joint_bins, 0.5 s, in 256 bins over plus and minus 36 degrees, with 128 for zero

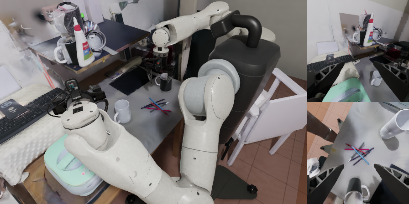R joints 9 -54 -13 -103 23 32 71, 363 -48 166, -9 15 -98, 86 50 0, 82. L joints 120 -46 -159 -122 -49 52 -49, 357 399 378, 88 -39 -28, -39 -92 2, 82. Camera -131 574 752, 48 -55 -68, -76 -65 -2

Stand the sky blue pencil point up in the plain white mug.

120 107 112 155 131 63 129 255 128 128 128 128 128 128 128 255
